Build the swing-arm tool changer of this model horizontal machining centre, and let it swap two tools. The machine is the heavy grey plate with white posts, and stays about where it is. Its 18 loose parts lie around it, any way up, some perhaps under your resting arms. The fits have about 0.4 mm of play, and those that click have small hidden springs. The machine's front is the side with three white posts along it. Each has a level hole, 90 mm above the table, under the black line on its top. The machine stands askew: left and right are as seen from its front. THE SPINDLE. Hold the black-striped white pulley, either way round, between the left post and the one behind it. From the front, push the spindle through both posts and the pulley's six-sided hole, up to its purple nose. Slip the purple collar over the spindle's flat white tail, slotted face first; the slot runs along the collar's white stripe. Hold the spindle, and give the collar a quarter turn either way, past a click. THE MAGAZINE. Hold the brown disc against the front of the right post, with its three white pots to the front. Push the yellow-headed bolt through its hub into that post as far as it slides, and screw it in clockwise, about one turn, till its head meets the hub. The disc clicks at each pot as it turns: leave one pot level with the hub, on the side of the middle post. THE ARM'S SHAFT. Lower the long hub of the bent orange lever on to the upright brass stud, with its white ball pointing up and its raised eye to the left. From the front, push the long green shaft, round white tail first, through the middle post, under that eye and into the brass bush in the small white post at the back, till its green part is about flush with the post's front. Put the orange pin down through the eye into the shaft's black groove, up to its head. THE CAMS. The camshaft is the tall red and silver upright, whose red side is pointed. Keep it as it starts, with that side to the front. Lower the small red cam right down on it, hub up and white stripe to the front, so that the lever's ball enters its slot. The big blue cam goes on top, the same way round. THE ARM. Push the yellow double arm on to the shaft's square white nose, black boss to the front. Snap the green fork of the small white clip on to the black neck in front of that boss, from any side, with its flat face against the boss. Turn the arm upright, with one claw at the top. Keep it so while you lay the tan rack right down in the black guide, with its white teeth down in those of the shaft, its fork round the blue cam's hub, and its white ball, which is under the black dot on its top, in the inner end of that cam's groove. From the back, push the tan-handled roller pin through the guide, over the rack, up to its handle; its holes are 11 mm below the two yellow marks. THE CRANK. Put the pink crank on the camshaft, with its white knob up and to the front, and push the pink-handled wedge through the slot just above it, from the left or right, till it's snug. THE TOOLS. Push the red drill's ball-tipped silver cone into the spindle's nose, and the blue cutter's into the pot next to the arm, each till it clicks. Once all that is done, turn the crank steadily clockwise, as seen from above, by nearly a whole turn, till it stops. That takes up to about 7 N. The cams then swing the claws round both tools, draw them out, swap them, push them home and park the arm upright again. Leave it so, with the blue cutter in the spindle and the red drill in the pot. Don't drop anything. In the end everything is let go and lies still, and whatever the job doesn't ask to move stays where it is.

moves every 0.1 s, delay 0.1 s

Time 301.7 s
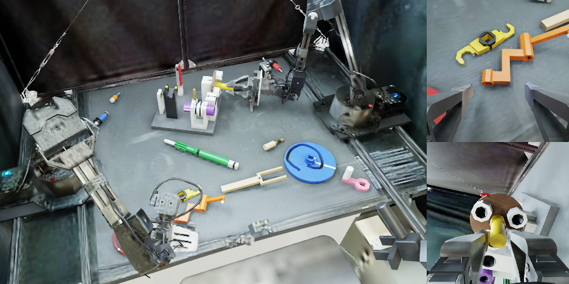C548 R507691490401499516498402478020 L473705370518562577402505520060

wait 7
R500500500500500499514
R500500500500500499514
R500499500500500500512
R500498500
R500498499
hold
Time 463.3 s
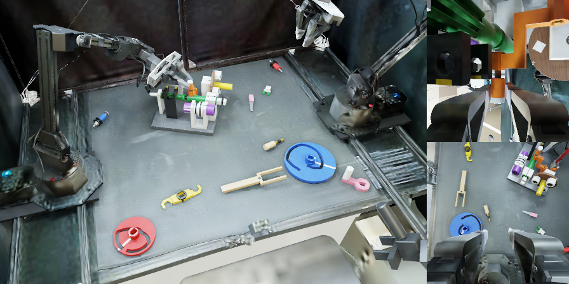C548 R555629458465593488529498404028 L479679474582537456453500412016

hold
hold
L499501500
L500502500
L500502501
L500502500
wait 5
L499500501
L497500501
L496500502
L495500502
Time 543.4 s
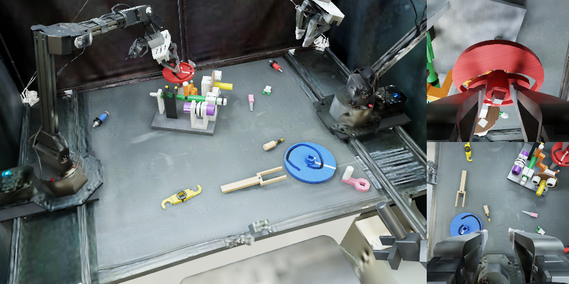C548 R555629458464593488529498404029 L466684502535594501505499400028

L500505500
L500505500
L500504500
hold
hold
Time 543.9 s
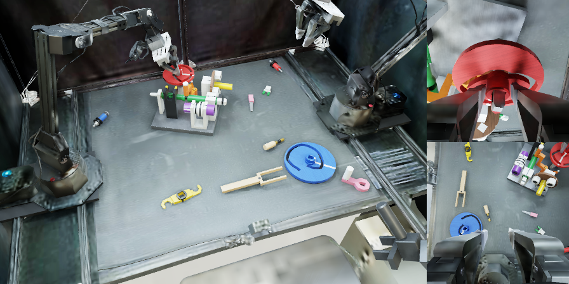C548 R555629458464593488529498404029 L466686502535594501505499400028

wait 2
L500502500
L500505500
L500504500
L500504500
L500505500
L500504500
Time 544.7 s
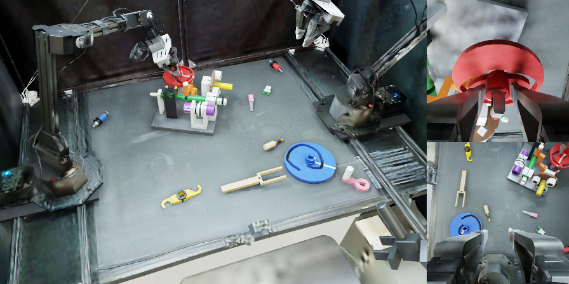C548 R555629458464593488529498404029 L466688502535594501505499400028

L500504500
L500506500
L500504500
L499504500
L500505500
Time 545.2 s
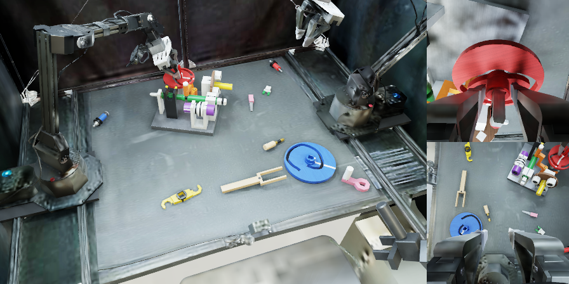C548 R555629458464593488529498404029 L466690502535594501505498400028

L500505500
L500505500
L500505500
L500504500
hold
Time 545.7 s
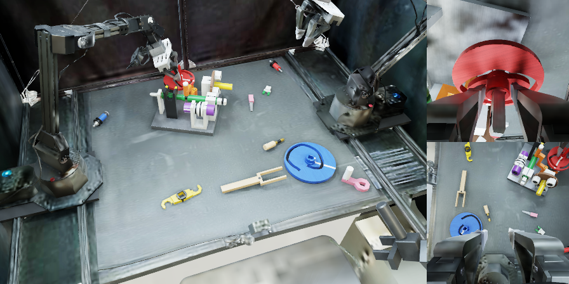C548 R555629458464593488529498404029 L466692502535594500505498400028

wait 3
L500502500
L500504501
L500505500
L500505500
L500505500
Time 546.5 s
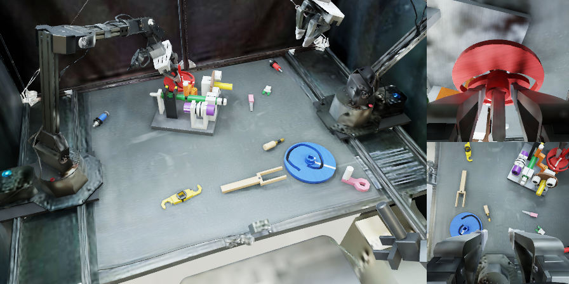C548 R555629458464593488529498404029 L466694502535594500505498400028

L500504500
L500505500
L500506500
L500505500
L500503500
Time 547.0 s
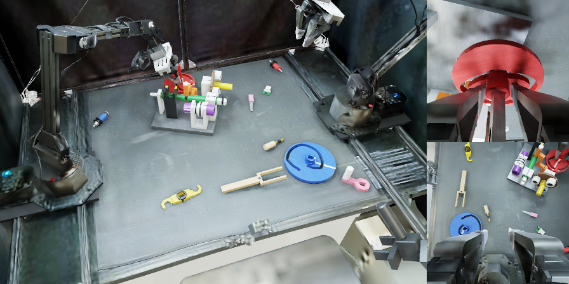C548 R555629458464593488529498404029 L466696502535594500505498400028

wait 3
L500500500
L500501500
L500502500
L500503500
L500503500
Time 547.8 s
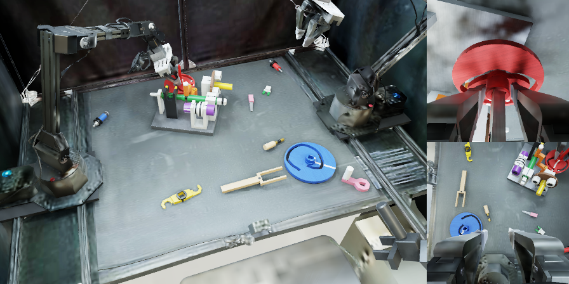C548 R555629458464593488529498404029 L466697502535594500505498400028

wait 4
L500500500
hold
hold
hold
R502507496500504498525 L500499500
R504515492499507496525 L500499499
R507525485500511493515 L500498500500500500514
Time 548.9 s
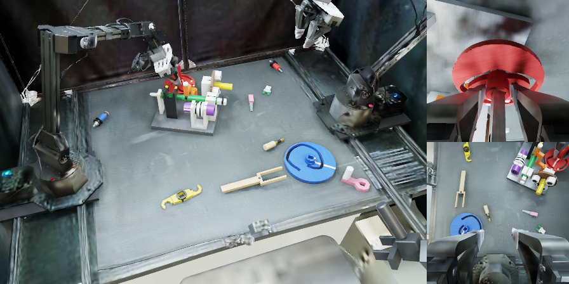C548 R556631457466593488525497403051 L466697502535594500505498400028

R509533482501514492500 L500498500500500500512
R509531483502512493500 L500498500500500500508
R509533484504512494500 L500498499
R509535484505513495500 L500498499
R509534483505512496500 L501498500
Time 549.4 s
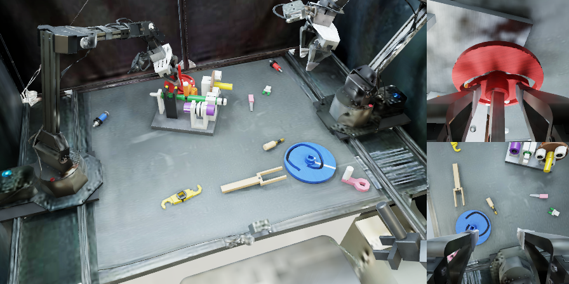C548 R559644449474596496502497400053 L466697502535594500505498400039

R509535483505511498500 L501498500
R509536483506512499500 L501498500
R510536483507511500500 L501498500
R510537483507510502500 L500495500
R510537483507510504500 L499492500
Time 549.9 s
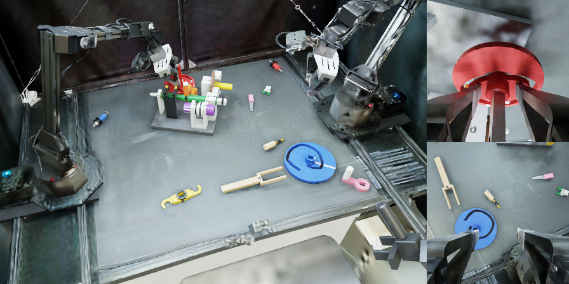C548 R564660440475597509481504402053 L466697502535594500505498400039

R509537482506509505500 L498489500
R509537483506508506500 L498486501
R509537483505507508500 L498482501
R510536483505506509500 L498479503
R509536483503505510500 L498477503
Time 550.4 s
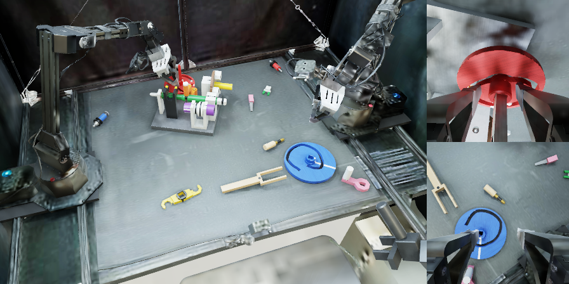C548 R568675432469593518467507406053 L464696501534594498505496400039

R509536483502504510500 L498476504503500498500
R508535484502503511500 L499476504503500498500
R509535485501502511500 L499477504
R510536486499501510500 L499476504
R509534488499500509500 L499477503
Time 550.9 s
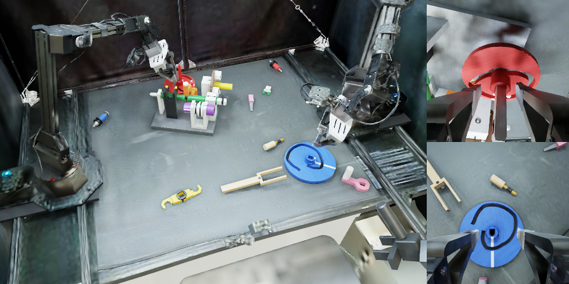C548 R572691424458588521459502409053 L462691501534594498505497400039

R506525493500499507500 L500466503503500499500
R503518497501499504500 L502454503503501499500
R501513500500499503500 L503446502503502498500
R500508502 L503459502503501498500
R500506503 L502459500503502498500
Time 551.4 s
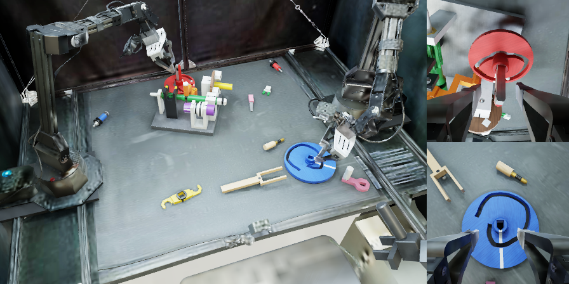C548 R574699420453586519459498409053 L462678501534594498503497400039

R499505504 L501455499503502499500
R499505504 L502451498503503499500
R500504504 L500450495505506499500
R500503504 L499451491506509499500
R499502504 L499455487508513499500
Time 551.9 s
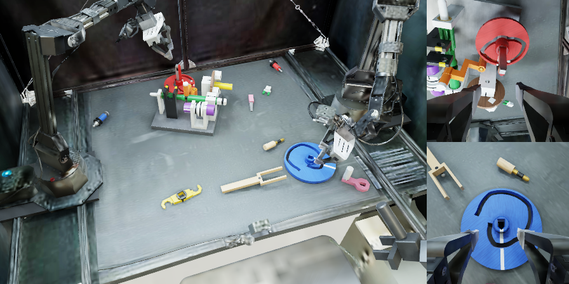C548 R574701420452586519459497409053 L461664500534594498497499400039

R499501504 L499461484509516499500
R499500504 L499472480509519499500
R499499505 L500478478510521499500
R499499505 L499483476510522499500
R500499504 L498486475510522500500
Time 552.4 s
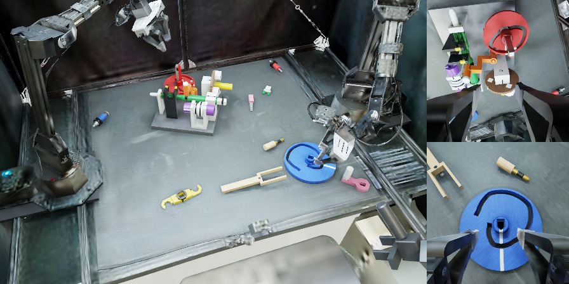C548 R573701420452586519459498409053 L459655493534594500470511405039

R500499503 L498487475509522500500
R500499503 L498487476509521500500
R499499502 L498488475509522500500
R499499502 L497488476510522501500
R500499503 L497489476510522501500
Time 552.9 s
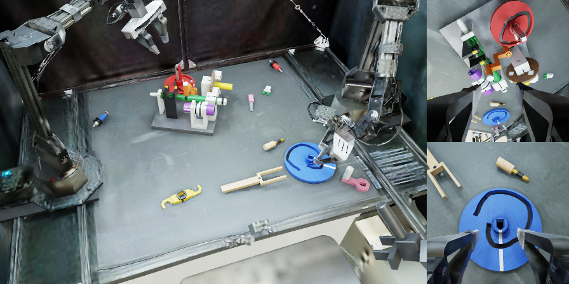C548 R573701421452586519459498409053 L456651485533594502441522422039

R500499503 L498489476509522500500
R500499503 L497489476509522500500
R500499503 L497490476509522501500
R500499503 L497490476509522501500
R500499502 L498490476509522501500
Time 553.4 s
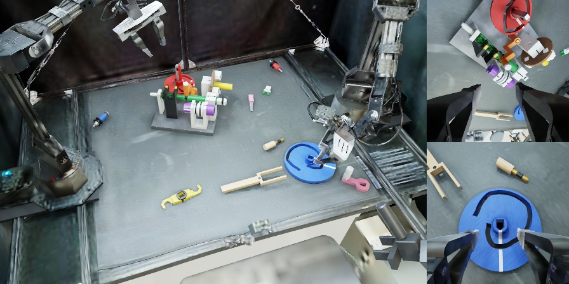C548 R573701421452585520459498409053 L454648476533594503420530449039

L497490476509522501500
L497490476509522500500
L497491476509522500500
L497491476508522501500
L497492477508522501500
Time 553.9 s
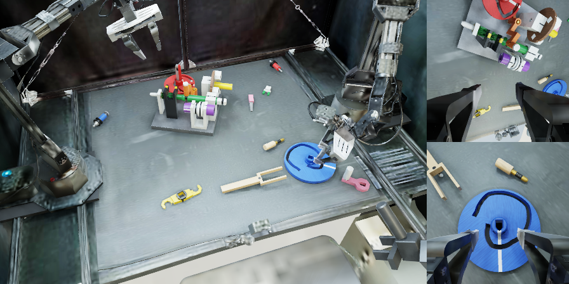C548 R573701421452585520459498409053 L452644467533594505408534481039

L497492477509522501500
L497492477509522501500
L497492476509522501500
L497492477508522501500
L496492478508522501500
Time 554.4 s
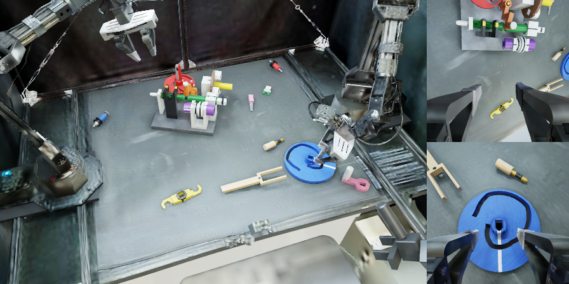C548 R573701421451585520459498409053 L450640457534594506407532519039

L497493479508521501500
L498495482507518501500
L499496484506515501500
L500498490503509501500
L500498492503508501500
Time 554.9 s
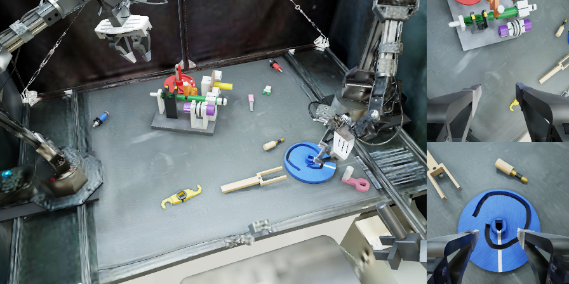C548 R573701421451585520459498409053 L449638451534594508413529540039

L501499492502508501500
L501499492503508501500
L501498492503508500500
L501498492503508500500
L501499493502508501500
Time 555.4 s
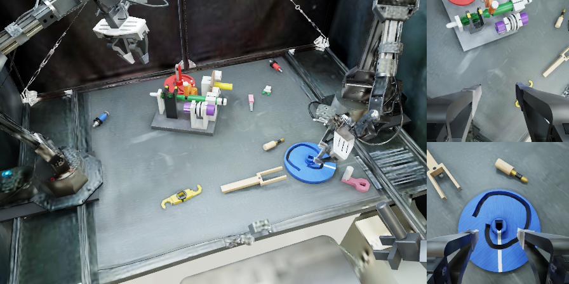C548 R573701421451585520459498409053 L448637448535593508417526549039

L501499494502507501500
L502500496501504501500
L502500498
L503501498
L502501499
